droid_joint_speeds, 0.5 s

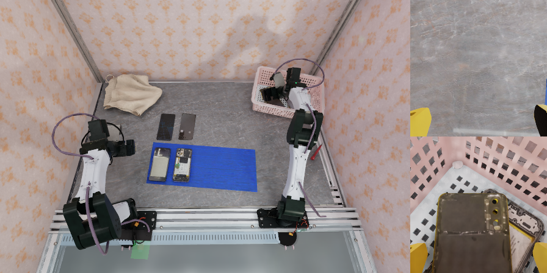R joints -9 149 131 -35 -16 -23, 636 -361 37, 61 18 -77, 32 -95 3, 90. L joints 20 65 45 -41 6 10, 270 365 110, 49 4 -87, 8 -100 0, 86. Camera -166 27 945, 50 -2 -86, -1 -100 2

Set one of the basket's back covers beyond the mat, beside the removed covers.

[0.00, 0.01, 0.01, -0.01, 0.00, 0.00, 0.02, 0.00, 0.00, 0.00, 0.00, 0.00, 0.00, 0.09]
